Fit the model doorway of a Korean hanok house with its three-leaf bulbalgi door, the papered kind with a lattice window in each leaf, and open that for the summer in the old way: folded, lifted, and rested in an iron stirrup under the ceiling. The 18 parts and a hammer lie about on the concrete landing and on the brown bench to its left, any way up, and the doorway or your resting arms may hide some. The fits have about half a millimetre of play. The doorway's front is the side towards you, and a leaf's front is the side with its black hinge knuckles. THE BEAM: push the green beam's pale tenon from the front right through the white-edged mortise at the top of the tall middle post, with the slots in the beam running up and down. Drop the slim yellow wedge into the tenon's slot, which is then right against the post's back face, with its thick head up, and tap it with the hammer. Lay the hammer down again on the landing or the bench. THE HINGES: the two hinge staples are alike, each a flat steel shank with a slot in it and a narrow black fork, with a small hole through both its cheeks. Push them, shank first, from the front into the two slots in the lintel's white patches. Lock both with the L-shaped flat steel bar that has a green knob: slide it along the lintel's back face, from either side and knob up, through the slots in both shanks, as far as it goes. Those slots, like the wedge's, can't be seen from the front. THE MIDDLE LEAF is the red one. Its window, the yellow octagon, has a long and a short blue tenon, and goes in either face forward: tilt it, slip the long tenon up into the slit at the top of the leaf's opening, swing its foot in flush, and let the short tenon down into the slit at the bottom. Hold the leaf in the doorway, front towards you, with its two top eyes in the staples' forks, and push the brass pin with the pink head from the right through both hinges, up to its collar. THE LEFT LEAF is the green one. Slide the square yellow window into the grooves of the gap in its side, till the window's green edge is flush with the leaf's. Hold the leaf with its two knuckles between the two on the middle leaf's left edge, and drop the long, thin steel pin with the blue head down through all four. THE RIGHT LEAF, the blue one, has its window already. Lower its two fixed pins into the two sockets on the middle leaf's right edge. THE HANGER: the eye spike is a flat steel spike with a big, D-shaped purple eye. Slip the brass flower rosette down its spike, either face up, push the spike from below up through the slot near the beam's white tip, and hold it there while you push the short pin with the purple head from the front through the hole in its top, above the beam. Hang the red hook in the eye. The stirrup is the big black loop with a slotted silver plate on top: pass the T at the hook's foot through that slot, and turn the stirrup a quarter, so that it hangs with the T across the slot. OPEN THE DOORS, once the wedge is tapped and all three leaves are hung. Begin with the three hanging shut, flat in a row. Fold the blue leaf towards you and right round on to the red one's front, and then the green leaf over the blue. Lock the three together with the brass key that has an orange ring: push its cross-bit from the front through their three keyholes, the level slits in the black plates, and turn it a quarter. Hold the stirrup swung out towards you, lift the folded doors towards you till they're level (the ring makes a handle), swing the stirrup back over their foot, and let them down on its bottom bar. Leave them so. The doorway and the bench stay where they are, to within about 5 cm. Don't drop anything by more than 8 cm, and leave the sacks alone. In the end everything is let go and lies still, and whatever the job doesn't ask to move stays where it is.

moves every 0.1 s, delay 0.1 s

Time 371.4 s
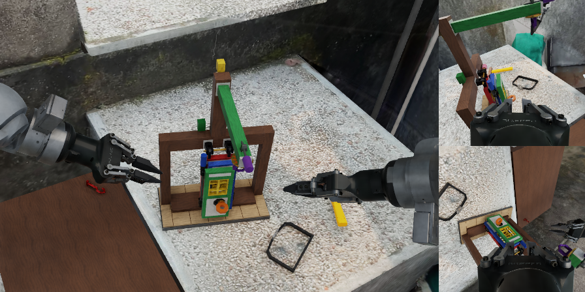C543 R540654389431562538428441464022e634604282 L482666403582556513501521402018e390608310

R523547524500484477500 L456539533504504532500e536489525
R524549526499481474500 L457538533504504532500
R523552526497480471500 L457539533505504533500
R521550527496479469500e423481560 L456538532505504533500
